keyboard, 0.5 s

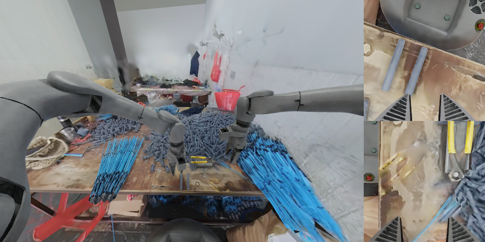R 288 501 411, 1 100 0, -3 0 100, 60. L -23 595 375, 0 100 0, -95 0 -33, 39. Base. Camera 662, 0 52 85, 100 -1 0

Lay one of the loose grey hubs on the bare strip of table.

R> z2 L> a69 f8 w58 q19 z10
